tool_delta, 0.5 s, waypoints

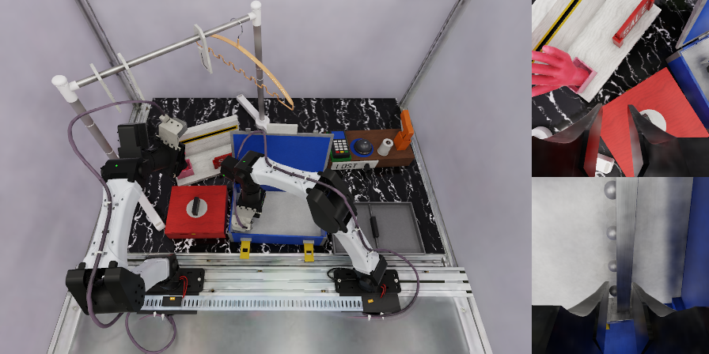R -37 906 416, -3 98 -18, -98 1 21, 21. L -254 724 472, 39 64 66, 85 2 -52, 25. Camera 947, 0 86 50, 100 0 0

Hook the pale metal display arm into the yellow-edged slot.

R502504492497500499487 L500500500500500500501
